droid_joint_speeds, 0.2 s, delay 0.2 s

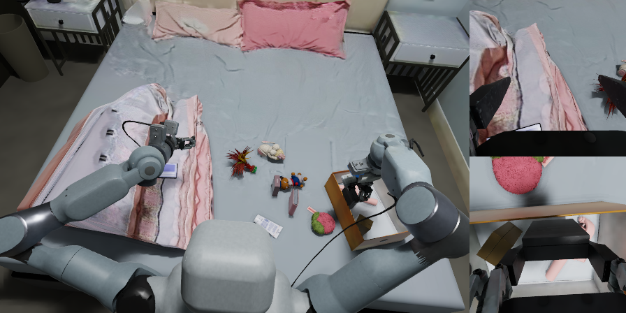R joints -90 -57 24 87 50 21 -58, 451 -441 121, 1 0 -100, 96 27 1, 70. L joints 112 21 -100 -123 -139 30 -56, 551 226 286, 82 -8 -57, -11 -99 -1, 101. Camera -95 -9 1115, 56 3 -83, 8 -100 2

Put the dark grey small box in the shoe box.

[-0.11, 0.03, 0.00, 0.02, -0.05, -0.03, 0.12, 0.72, 0.00, 0.00, 0.00, 0.00, 0.00, 0.00, 0.00, 0.00]
